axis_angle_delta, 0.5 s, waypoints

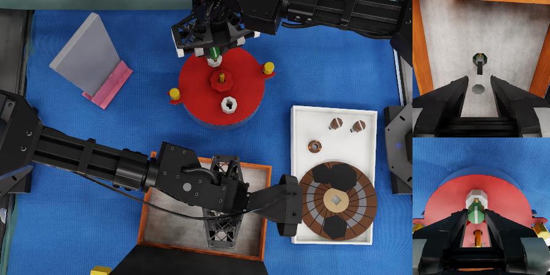R 177 -9 127, 1 3 -100, 28 -96 -2, 19. L -114 -23 95, 0 0 -100, -100 7 0, 27. Camera -141 -7 792, 21 2 -98, 1 -100 -2

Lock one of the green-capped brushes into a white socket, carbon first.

right position: -0.1 -0.2 -1.4; rotation: -0.92 0.39 0.00 1.4; gripper: 0.0
left position: 0.0 0.0 0.0; gripper: 2.8
